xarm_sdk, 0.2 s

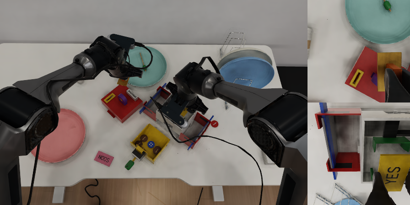R 347 -122 130, 15 -11 -98, 63 77 1, 35. L 448 85 161, 31 -8 -95, -26 -97 0, 10. Camera -2 1 854, 44 -2 -90, -1 -100 2
right.set_servo_cartesian([347.1, -121.9, 129.7, 179.4, 10.4, 140.7])
right.set_gripper_position(299)
left.set_servo_cartesian([447.6, 85.0, 160.9, -179.7, -18.5, -15.1])
left.set_gripper_position(84)

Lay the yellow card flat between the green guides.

right.set_servo_cartesian([349.0, -120.0, 119.8, 179.5, 10.9, 141.4])
right.set_gripper_position(249)
left.set_servo_cartesian([447.6, 85.3, 160.8, -179.7, -18.5, -15.2])
left.set_gripper_position(0)
